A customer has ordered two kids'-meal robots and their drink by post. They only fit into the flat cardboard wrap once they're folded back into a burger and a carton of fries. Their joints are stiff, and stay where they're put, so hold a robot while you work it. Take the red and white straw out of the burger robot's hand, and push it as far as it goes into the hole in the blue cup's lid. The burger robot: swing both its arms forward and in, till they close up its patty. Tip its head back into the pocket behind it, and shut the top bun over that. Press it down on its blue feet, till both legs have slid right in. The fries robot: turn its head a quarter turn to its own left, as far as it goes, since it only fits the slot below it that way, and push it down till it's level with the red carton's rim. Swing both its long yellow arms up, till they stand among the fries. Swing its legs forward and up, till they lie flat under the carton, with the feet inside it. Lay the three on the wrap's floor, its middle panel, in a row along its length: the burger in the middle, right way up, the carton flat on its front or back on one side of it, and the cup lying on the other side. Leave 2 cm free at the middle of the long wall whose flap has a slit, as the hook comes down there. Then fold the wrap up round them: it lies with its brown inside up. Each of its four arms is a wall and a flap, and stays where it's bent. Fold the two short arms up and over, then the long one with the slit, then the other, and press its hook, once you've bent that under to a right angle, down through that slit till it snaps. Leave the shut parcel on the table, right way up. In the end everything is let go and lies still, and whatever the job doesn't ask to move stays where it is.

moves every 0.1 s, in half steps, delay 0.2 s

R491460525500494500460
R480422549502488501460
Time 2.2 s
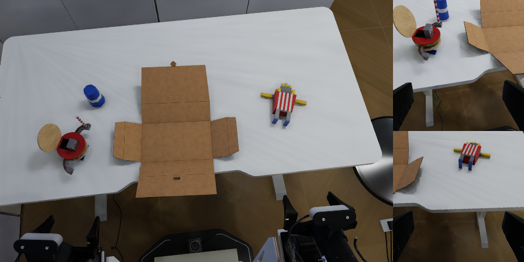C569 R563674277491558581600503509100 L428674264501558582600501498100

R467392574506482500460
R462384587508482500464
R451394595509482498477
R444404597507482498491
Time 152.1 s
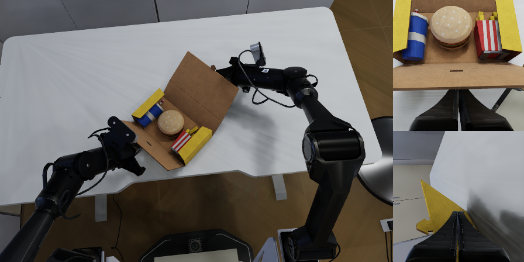C569 R510686369416541535538591486000 L462687314538582544575500434000

R461466446 L551490557
R461466446 L549502555
R464470442493500502500 L548514552
R467472439493500502500 L548520552
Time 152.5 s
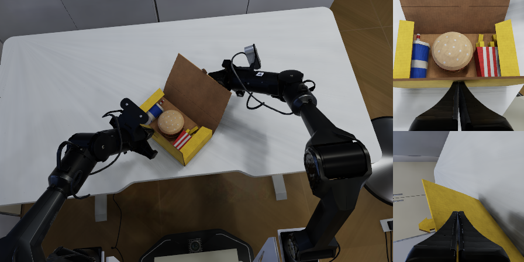C569 R505679361416541536539591486000 L469683322538582543575500434000

R472476434 L546528550
R477480432 L545534550
R484490452 L539542546
R490500475 L535550541507500498500
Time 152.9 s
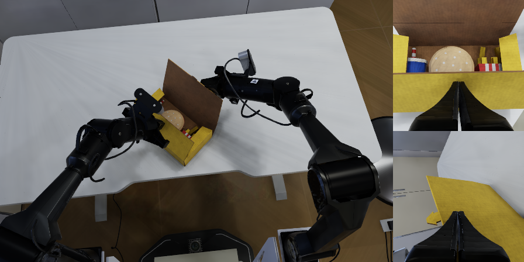C569 R500673351416541535538591486000 L475687329537583541575499434000

R496506491 L526558532
R498508493 L524566527
R505506505 L515554514
R513502520 L509540505
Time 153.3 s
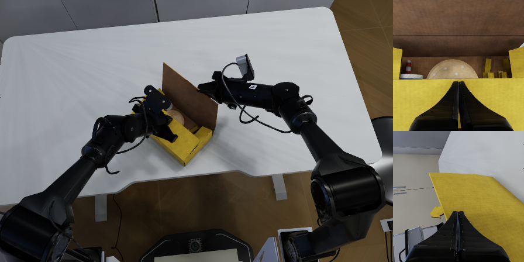C569 R499672348416541535538591486000 L480694335538581544576500435000

R503486526 L504528499
R491472526 L503524497
R481466524 L501498496497500503500
R475466522 L500472494
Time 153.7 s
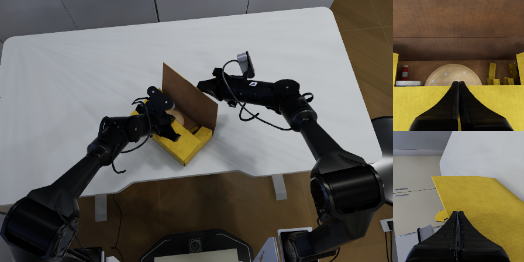C569 R499669351416540536537592485000 L480696336539580545576500435000

R481482516 L491458487492490498500
R493498511 L481446485489480493500
R500510508 L474444482489470487500
R502512507 L466446480487466486500
